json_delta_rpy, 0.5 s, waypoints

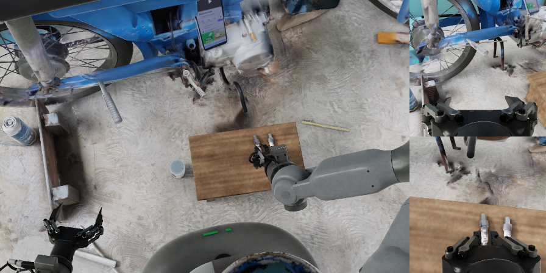R 429 -158 189, 57 8 -82, 14 -99 0, 13. L 294 340 381, 79 -20 -59, -26 -96 -3, 97. Camera 116 55 1483, 27 -4 -96, -14 -99 0

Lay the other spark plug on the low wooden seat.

{"right": {"position": {"x": -5.2, "y": 0.3, "z": 7.4}, "rotation": {"roll": 0.1, "pitch": -0.1, "yaw": -0.3}, "grip": 0.27}}
